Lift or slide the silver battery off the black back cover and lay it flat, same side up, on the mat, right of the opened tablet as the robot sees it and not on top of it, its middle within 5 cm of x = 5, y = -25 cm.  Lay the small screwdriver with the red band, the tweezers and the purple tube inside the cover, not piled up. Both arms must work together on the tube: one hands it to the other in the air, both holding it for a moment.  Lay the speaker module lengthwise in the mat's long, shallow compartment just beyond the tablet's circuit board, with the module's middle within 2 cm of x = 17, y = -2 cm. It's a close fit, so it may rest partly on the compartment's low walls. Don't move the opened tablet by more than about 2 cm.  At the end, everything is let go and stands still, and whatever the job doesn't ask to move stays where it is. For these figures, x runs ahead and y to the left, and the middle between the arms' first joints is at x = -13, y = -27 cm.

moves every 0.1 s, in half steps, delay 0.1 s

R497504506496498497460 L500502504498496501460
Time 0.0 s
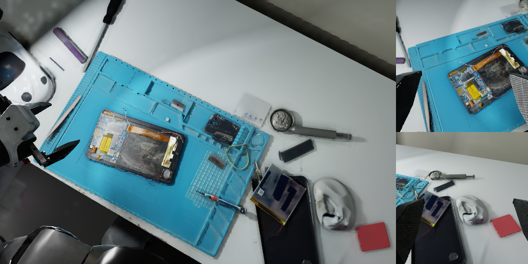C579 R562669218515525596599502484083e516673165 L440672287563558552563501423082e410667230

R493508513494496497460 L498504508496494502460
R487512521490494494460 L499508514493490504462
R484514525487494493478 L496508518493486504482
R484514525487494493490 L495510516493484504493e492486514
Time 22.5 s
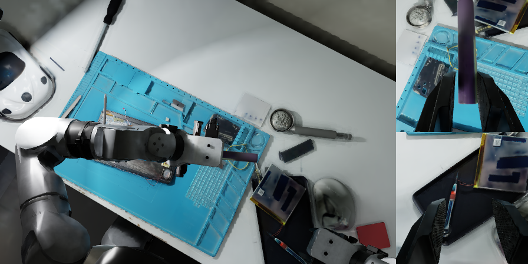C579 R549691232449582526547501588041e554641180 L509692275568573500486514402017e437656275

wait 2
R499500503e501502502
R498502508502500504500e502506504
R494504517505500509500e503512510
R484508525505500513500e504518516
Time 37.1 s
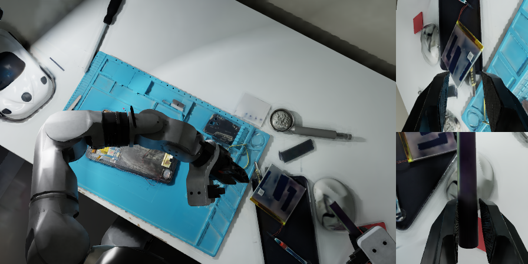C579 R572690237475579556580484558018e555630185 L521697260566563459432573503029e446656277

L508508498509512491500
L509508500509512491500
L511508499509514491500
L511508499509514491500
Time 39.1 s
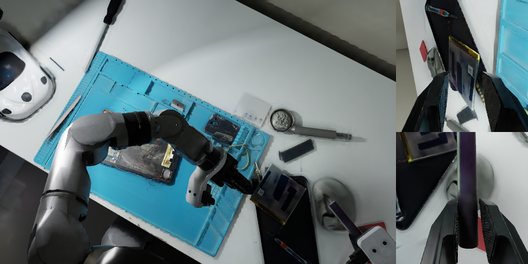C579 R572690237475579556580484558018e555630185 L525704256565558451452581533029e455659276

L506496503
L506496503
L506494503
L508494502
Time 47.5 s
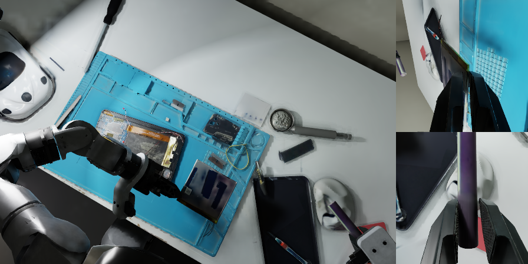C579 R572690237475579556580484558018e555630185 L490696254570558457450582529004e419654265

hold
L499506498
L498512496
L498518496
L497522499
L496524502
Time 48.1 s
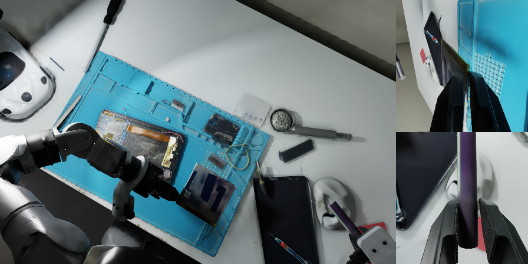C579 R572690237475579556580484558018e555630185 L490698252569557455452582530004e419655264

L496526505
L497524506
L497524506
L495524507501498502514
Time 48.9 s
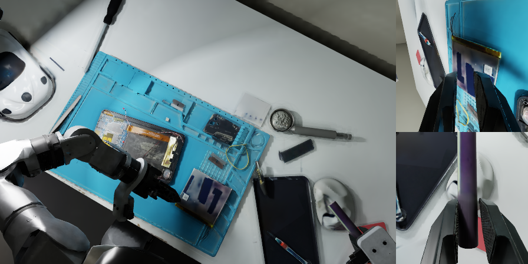C579 R572690237475579556580484558018e555630185 L488706253570556456453583530014e420658263

L488538511
L488534511
L487530509
L482520512
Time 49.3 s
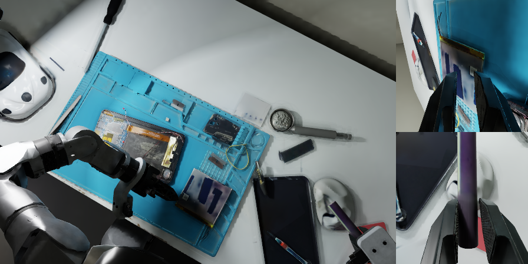C579 R572690237475579556580484558018e555630185 L487710253570556456453583530014e420660263

L480512513
L476504515
L476500515
L481490515
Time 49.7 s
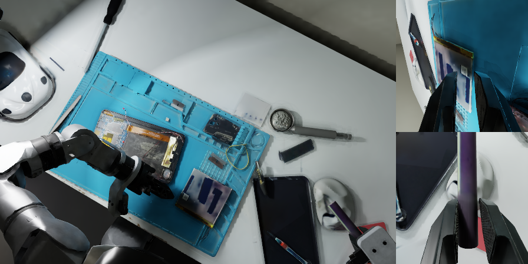C579 R572690237475579556580484558018e555630185 L484710255570556455453583530014e419658263

L484482516
L491484509
L497476504496496502510
L497472504494492506510
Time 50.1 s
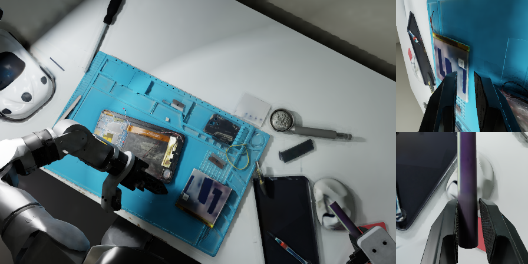C579 R572690237475579556580484558018e555630185 L482708256569558457451582530018e418655263

L496466505495490507505
L501466502491484512500
L503468501488478516500
L505466502484472520500
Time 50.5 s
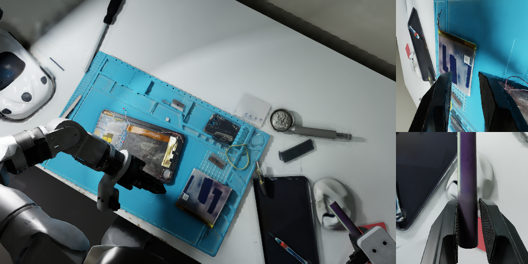C579 R572690237475579556580484558018e555630185 L481702257567562460440578521023e416649263

L504464500483468523500
L506474499487476514500
L504476498485476515500
L503474501486472517500
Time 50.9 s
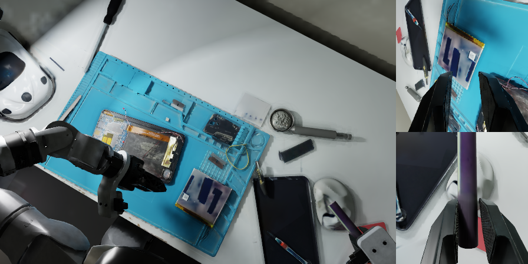C579 R572690237475579556580484558018e555630185 L481698257566566465432573507023e414644262

L501478502490476515500
L504476500488474516500
L505472502486470517500
L501478502489476513500
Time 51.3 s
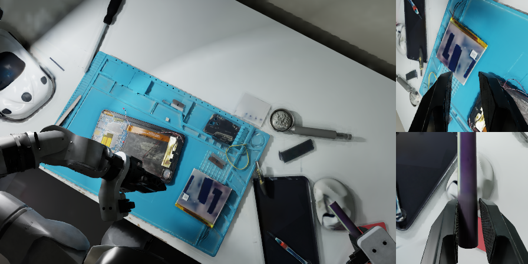C579 R572690237475579556580484558018e555630185 L481694257564571471424565492023e414638261

L503476501489474513500
L501474502488470516500
L501480502491476512500
L503480501491476512500
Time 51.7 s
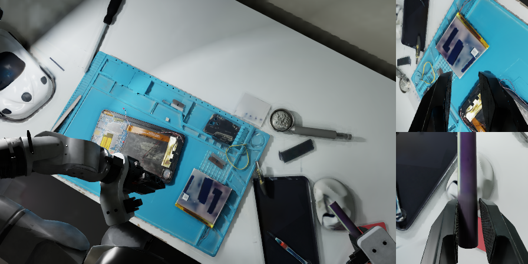C579 R572690237475579556580484558018e555630185 L481689257562575476422557475023e414630260

L502480504492474511500
L499478503492474514500
L501482502491476509500
L503486501494482506500
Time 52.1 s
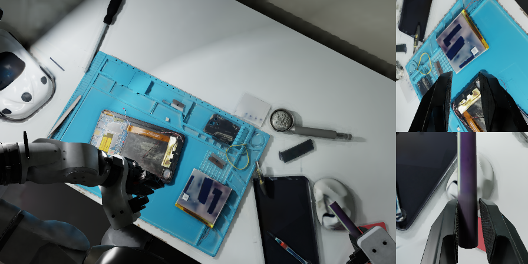C579 R572690237475579556580484558018e555630185 L481686257560578481423550462023e415625258

L499490503496486505500
L500494504499492503500
L500498504
L500500504
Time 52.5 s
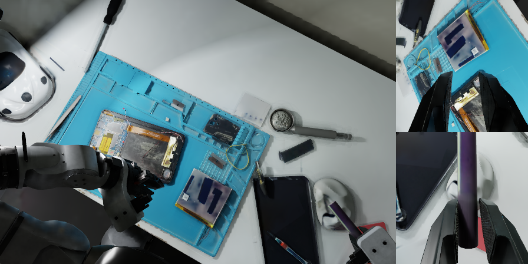C579 R572690237475579556580484558018e555630185 L481685257560578483424549458023e415623258

L500500504
L500500504
L500500504
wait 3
R490506503499498503490
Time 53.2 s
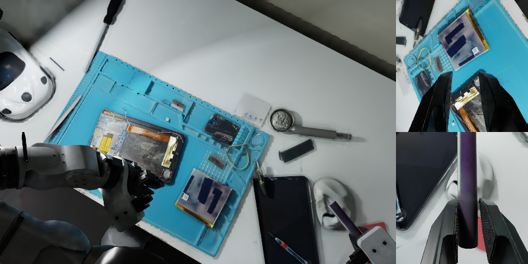C579 R572690237475579556579484558018e555630186 L481685257560578483424549458023e415623258

R483514507
R467526514497496506490
R452536517493494508490
R440544519490492510490
R435546522488492511490
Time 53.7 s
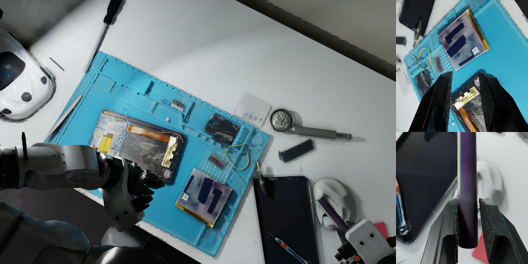C579 R563696241469579553579490561018e556632188 L481685257560578483424549458023e415623258

R446538518490494508490
R448538517490494508490
R443542520490492508490
R446538518491492509490
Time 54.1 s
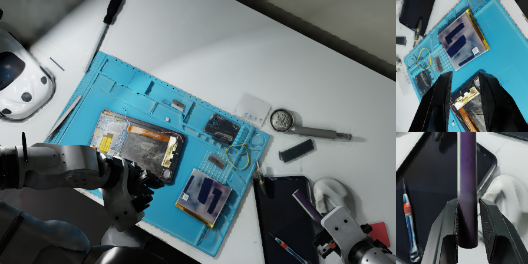C579 R555702244463580548577497564018e557635191 L481685257560578483424549458023e415623258

R465546510494494506490
R477554508496496502490
R486554503
R497544499
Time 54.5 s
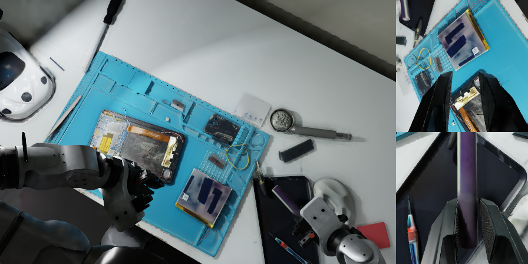C579 R549711246460580545576502565018e558640195 L481685257560578483424549458023e415623258

R499532498
R500526500
R498514501
R497508499
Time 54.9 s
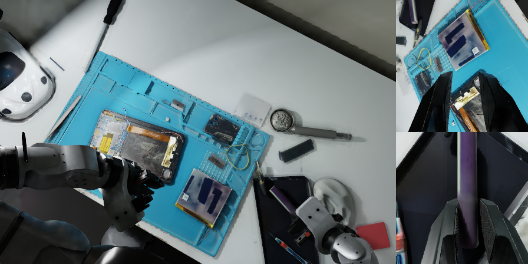C579 R550715246460580545576501565018e558644196 L481685257560578483424549458023e415623258

R496502497500498500514
R496502497498498501510
R496502497498498501508
R496504497
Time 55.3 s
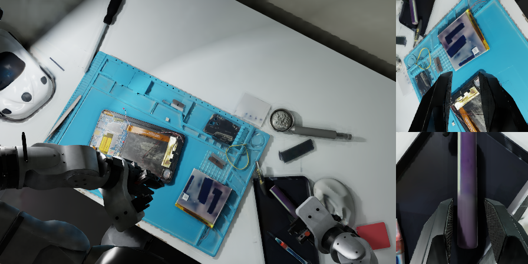C579 R550715246460580545576501565027e558644197 L481685257560578483424549458023e415623258

R496502497
R496502497
R496490497
R499480498
R511466496
R521460493
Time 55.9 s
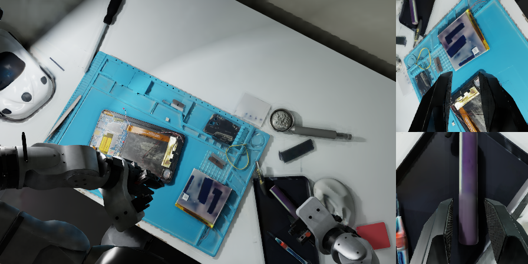C579 R550713245460580544575501566027e558642196 L481685257560578483424549458023e415623258

R542454488
R554448486
R571442484
R581436481
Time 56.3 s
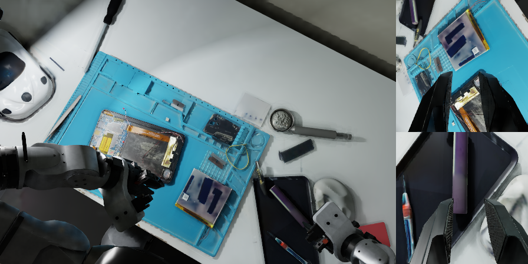C579 R560704241460581542574502567027e558638194 L481685257560578483424549458023e415623258

R580438483
R574442484
R562452489
R552458492
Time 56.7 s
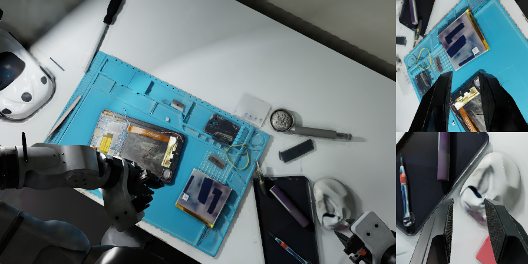C579 R572696238459581542574503567027e558638195 L481685257560578483424549458023e415623258

R540468494
R530474497
R516482500
R511488503
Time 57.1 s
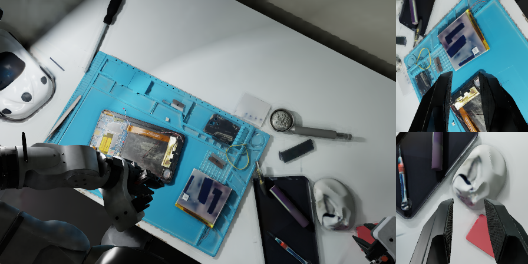C579 R576693236459581543575502567027e558639196 L481685257560578483424549458023e415623258

R505492504
R505492504
R505494504
R506494503
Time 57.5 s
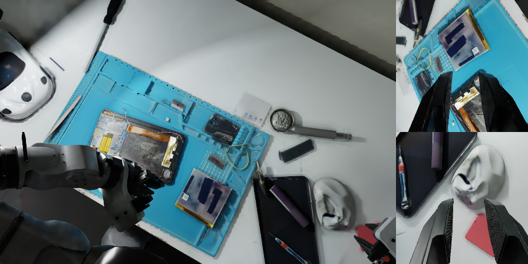C579 R576692237459581543574502567027e558639196 L481685257560578483424549458023e415623258

R505494504
hold
hold
hold
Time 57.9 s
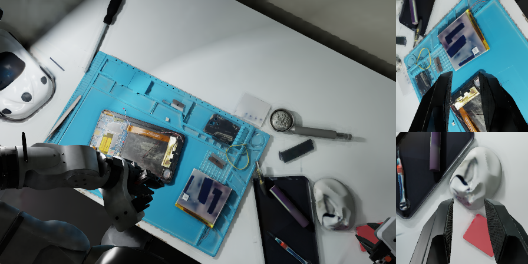C579 R576692237460580544575501566027e558639196 L481685257560578483424549458023e415624258

hold
L500502500497498499500e500502500
L499502503490492499500e500502500
L499504503480480497500e500502500
L498506508470468496500e499502498
L496508514463456495500e499502498
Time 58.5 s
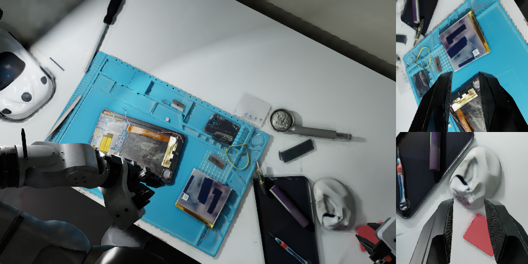C579 R577692237460580544575501566027e558639196 L481685257563576481429546447023e415624258

L494510526458446494500e499502498
L491514537453436494500e499502498
L483518553453426494500e497502499
L473524567456416495500e496502497
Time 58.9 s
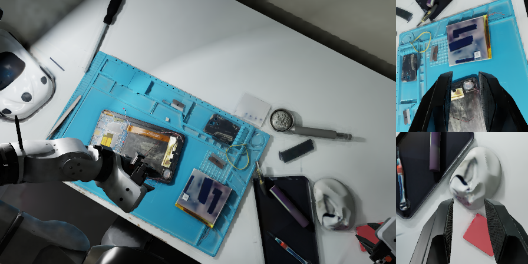C579 R576692237460580544575501566027e558639196 L479688264572568488461527412023e414624257

L458530578459408495500e496502497
L439540588463404500500e498502496
L417546594470402503500e498500496
L395550595475400509500e497500495
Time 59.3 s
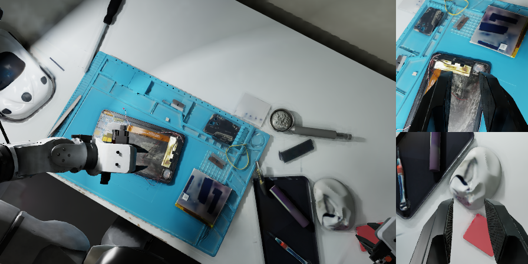C579 R576692237460580544575501566027e558639196 L471694276573567511508508401023e414625257

L376550589482402512500e497500495
L361550579487406518500e497500495
L350546564492412523500e497500495
L352536550496420523500e497498495
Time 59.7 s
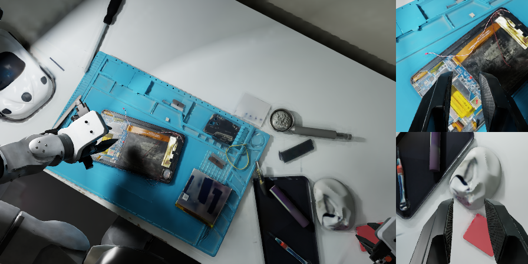C579 R576692237460580544575501566027e558639196 L450702289552575540559502419023e413625257

L358528537499430523500e498498496
L372520525501442522500e498498496
L396512514502458520500e499498498
L426506507501472513500e499498498
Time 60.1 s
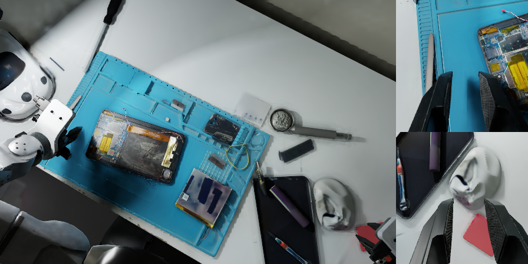C579 R576692237460580544575501566027e558639196 L429706294525580554584510446023e413626256

L456502504500486509500e499498498
L473500501501494506500
L482498501501498506500
L484498500
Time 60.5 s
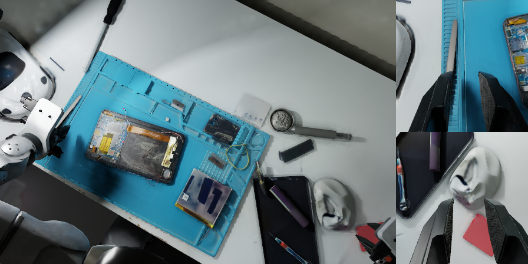C579 R576692237460580544575501566027e558639196 L427707294522581555586511450023e413625256

L487498501
L487498501
L488500500
L491500500
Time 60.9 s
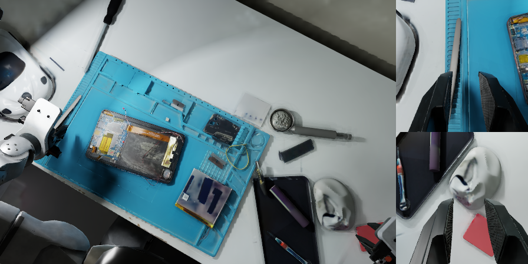C579 R576692237460580544575501566027e558639196 L426707294520581555586513450023e413625256

L496500500
hold
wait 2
L497504504500504500500
L493508508500506500500
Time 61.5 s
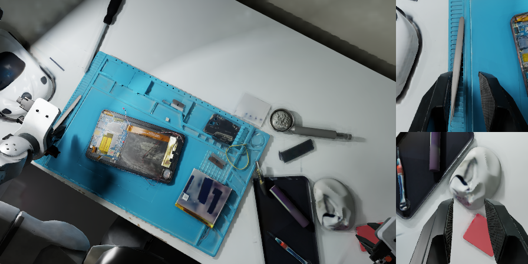C579 R576692237460580544575501566027e558639196 L425707295520581556586513450023e413626256

L492516514500508500500
L491522516499510498500
L493522513500508500500
L495520507
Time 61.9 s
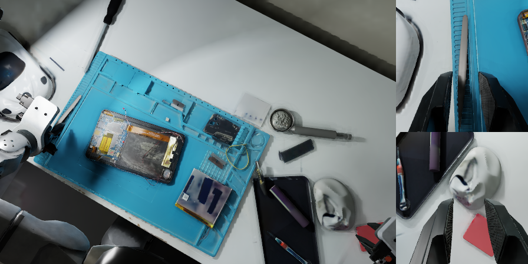C579 R576692237460580544575501566027e558639196 L423710297523581554583513446023e412629257

L499520503
L501520502
L498520501
L500518500
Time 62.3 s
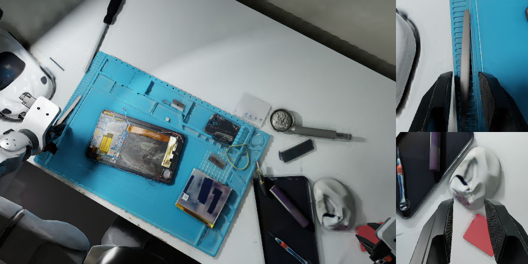C579 R576692237460580544575501566027e558639196 L423714297523581554583513445023e412632258

L500512500
L501504502
L500502500500500500477
L502502499499500498477
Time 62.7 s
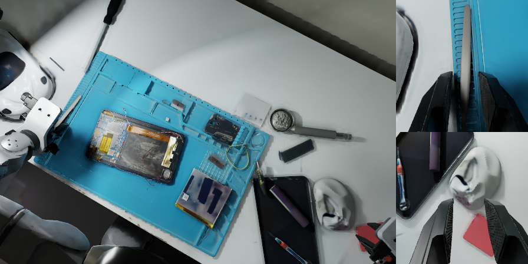C579 R576692237460580544575501566027e558639196 L423715297523581554582514445011e412634258

L502502499499500498489
L502502499499500498493
L502502499500500500493
L502502499500500500493
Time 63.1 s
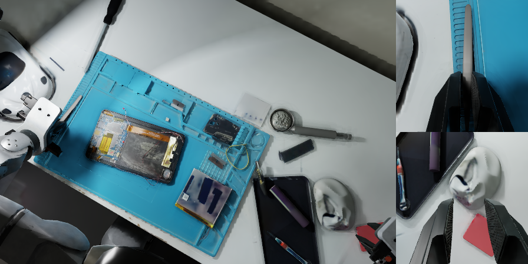C579 R576692237460580544575501566027e558639196 L423715297523581554582513445008e412633258

L502490499
L501478497
L507470496496506502493
L517468493494514501493
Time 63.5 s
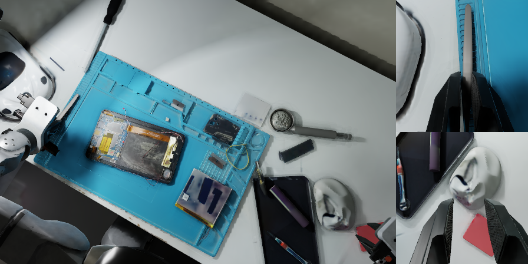C579 R576692237460580544575501566027e558639196 L421712297521581554582515445007e412631258

L518478495496512500493
L521478493495520503493
L526476493492526507493
L528470493491534509493
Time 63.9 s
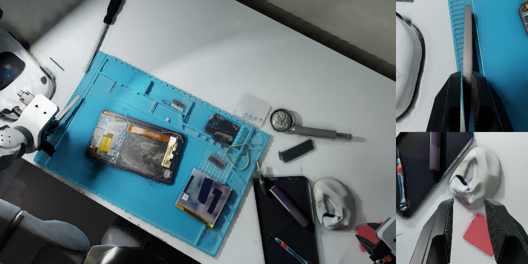C579 R576692237460580544575501566027e558639196 L423707297524584549575516436007e413626256

L531472490489536509493
L525478491492530507493
L524476494494530506493
L526474493493534504493
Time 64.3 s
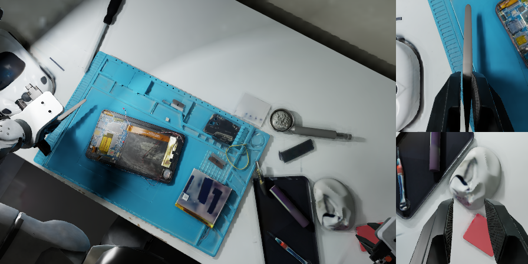C579 R576692237460580544575501566027e558639196 L426703295528588538560515421007e414622255

L525474495494530506493
L525474495496530505493
L525470495495534503493
L525474495495530503493
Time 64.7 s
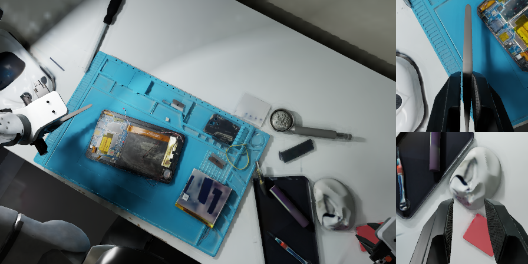C579 R576692237460580544575501566027e558639196 L429699294532590529544513411007e415619254

L523472496496532502493
L521470497496534502493
L521472500498530501493
L518472504500528500493
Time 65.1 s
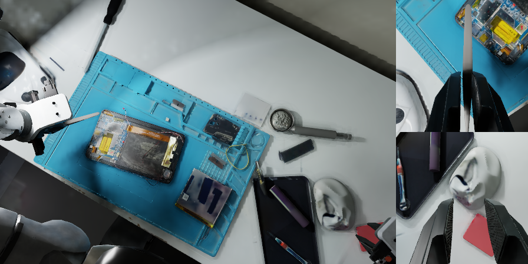C579 R576692237460580544575501566027e558639196 L432696292535592519530509405007e415618253

L518468504500530500493
L516468505500530500493
L515472506503526501493
L511478508503520501493
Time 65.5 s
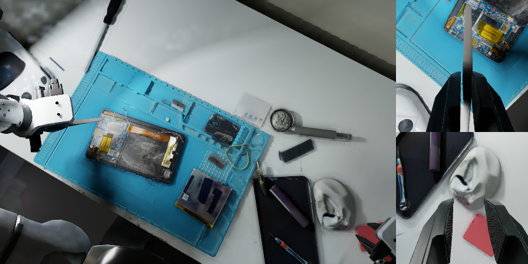C579 R576692237460580544575501566027e558639196 L434692291537592511513506401007e416617253

L511480508504516500493
L508486510504508498493
L508488510504504498493e494504494
L504490511e494504494
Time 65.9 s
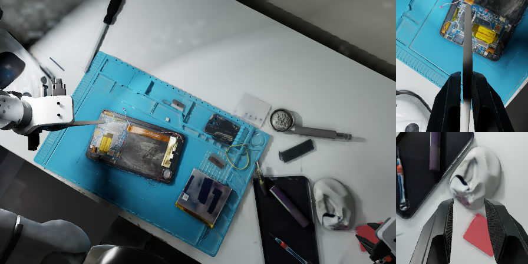C579 R576692237460580544575501566027e558639196 L435690292539592510508507401007e415617252

L501496506
hold
L502498504
L503496505
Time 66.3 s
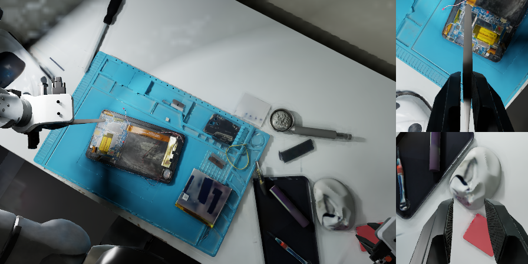C579 R576692237460580544575501566027e558639196 L435691291538592509509506401007e415618252

L503496505
L502496504
hold
hold
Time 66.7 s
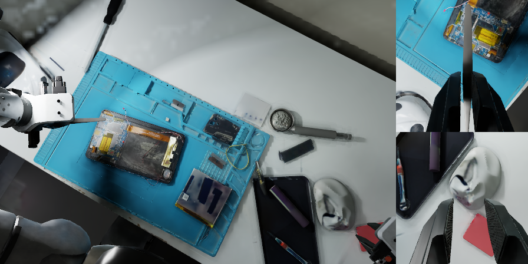C579 R576692237460580544575501566027e558639196 L435690292538592510508507401007e415618252

hold
L501500502e500502500
L509506504501500497493e497506504
L519512505500500491493e496516509
L533520509498498488493e493526516
